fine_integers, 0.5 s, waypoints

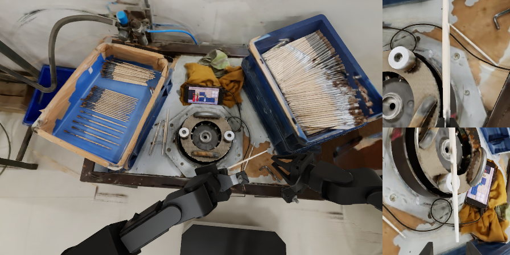R 575 37 224, 39 67 -63, 64 30 71, 22. L 537 185 202, 50 -46 -74, -84 -45 -29, 3. Base. Camera 457 281 886, 29 1 -96, 9 -100 1
57514,3730,22408,12706,24925,13215,2189,53717,18460,20246,23488,-15791,10923,279,0,0,0

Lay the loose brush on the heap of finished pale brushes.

57512,3719,22410,12726,24899,13213,2290,53579,16855,20574,23000,-16468,10779,0,0,0,-2
